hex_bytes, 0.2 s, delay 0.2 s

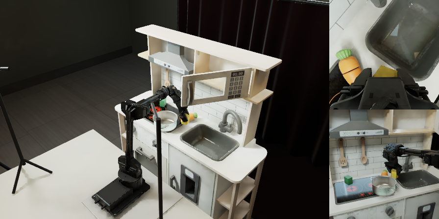R 92 740 1118, 44 89 -7, -16 0 -99, 38. Camera 870, -1 53 85, 100 1 0

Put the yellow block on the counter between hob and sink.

7CD806865800800800750
